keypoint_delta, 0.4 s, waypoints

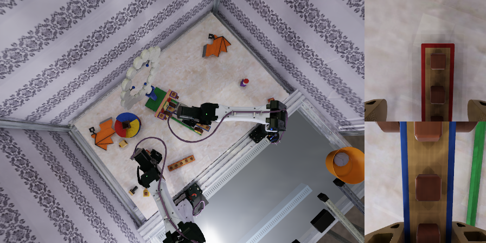R 19 856 113, -32 95 6, 45 10 89, 31. L -184 887 -109, -27 95 14, 56 3 83, 65. Camera 950, -1 99 11, 100 1 0

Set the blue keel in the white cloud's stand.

R500520499536510544509500488 L505501500516501504508506499
